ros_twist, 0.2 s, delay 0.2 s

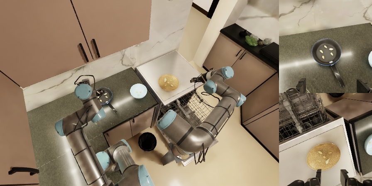R 440 -476 1042, 47 23 -85, -1 97 25, 37. L 388 287 1133, 47 5 -88, 14 -99 2, 88. Camera -149 75 1960, 52 -10 -85, -18 -98 0

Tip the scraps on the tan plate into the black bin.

right_twist: {linear: {x: 0.122, y: -0.010, z: -0.254}, angular: {x: 0.76, y: 0.00, z: -0.55}}
right_gripper: {position: 0.022}
left_twist: {linear: {x: 0.000, y: 0.000, z: 0.000}, angular: {x: 0.00, y: 0.00, z: 0.00}}
left_gripper: {position: 0.088}
